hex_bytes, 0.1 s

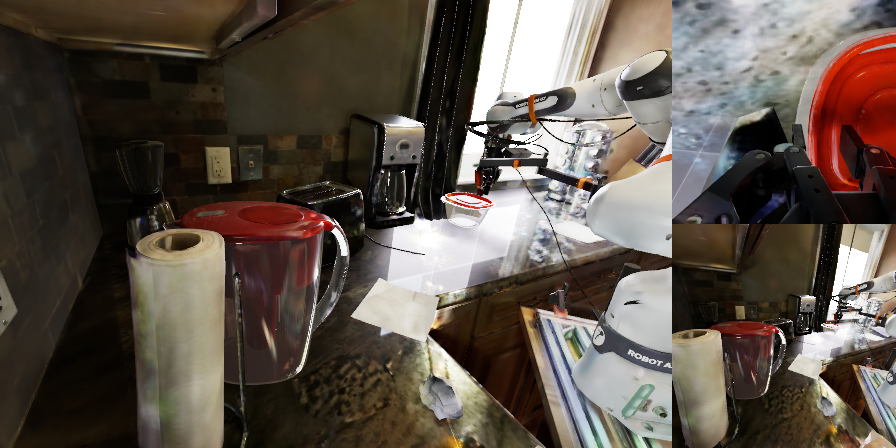R 565 312 1168, -4 100 0, -83 -3 -55, 32. Camera 425, 2 37 93, 100 -5 0

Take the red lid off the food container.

8047FF80B800800800A1B
